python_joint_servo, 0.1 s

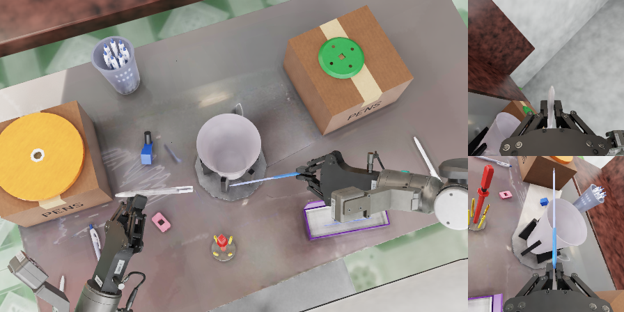R joints 10 69 -72 -109 -1 -8 -10, 288 -128 195, 54 69 -49, 80 -24 55, 4. L joints 33 29 14 -93 -72 -17 -56, 305 137 309, 73 -63 28, -60 -38 71, 9. Camera 117 51 1045, 27 -9 -96, -32 -95 0
right.servo_j([0.182, 1.207, -1.250, -1.903, -0.019, -0.136, -0.171])
right.gripper.move(0.004)
left.servo_j([0.576, 0.514, 0.239, -1.626, -1.255, -0.299, -0.970])
left.gripper.move(0.009)

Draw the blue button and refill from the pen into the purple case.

right.servo_j([0.165, 1.260, -1.262, -1.919, 0.001, -0.107, -0.148])
right.gripper.move(0.000)
left.servo_j([0.518, 0.551, 0.247, -1.566, -1.212, -0.293, -1.020])
left.gripper.move(0.000)
